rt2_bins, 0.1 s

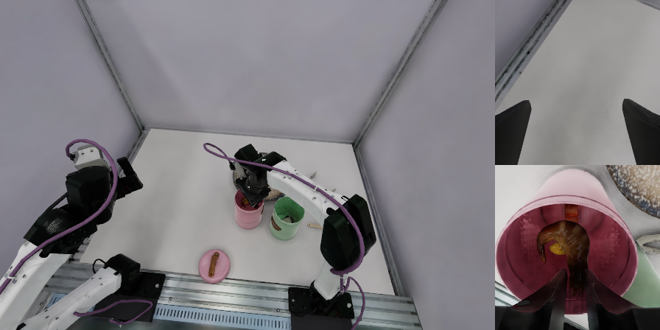R 271 -69 146, 23 19 -95, 66 -75 1, 18. L 226 337 297, 85 41 -32, 45 -89 7, 89. Camera -113 -68 834, 62 4 -78, 9 -100 2

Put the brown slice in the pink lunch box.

0 128 128 127 128 128 128 255 128 128 128 128 128 128 0
